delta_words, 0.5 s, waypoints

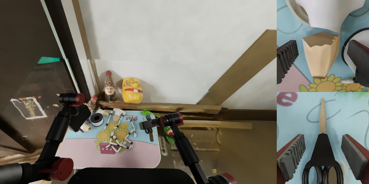R 86 714 486, -17 84 52, 95 0 31, 45. L -323 699 448, 6 99 12, 40 -14 91, 62. Base. Camera 739, 2 65 76, 100 -4 0

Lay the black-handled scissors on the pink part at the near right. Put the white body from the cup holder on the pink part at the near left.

R down 10 away 1 tipaway 0 close 1 L right 1 down 13 away 1 tipaway 0 close 1 B500500500
